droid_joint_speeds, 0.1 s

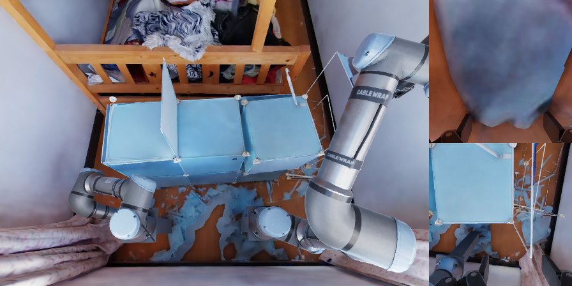R joints -112 -90 -61 -119 90 -28, 362 -592 1149, 0 0 -100, 11 -99 0, 66. L joints -15 -209 -98 25 83 -29, 204 434 2, 7 -23 -97, 96 26 1, 88. Camera -31 -54 1786, 37 -1 -93, -2 -100 0

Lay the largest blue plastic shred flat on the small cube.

[0.00, 0.00, 0.00, 0.00, 0.00, 0.00, 0.25, -0.02, -0.01, 0.01, 0.12, 0.06, -0.01, 0.00]
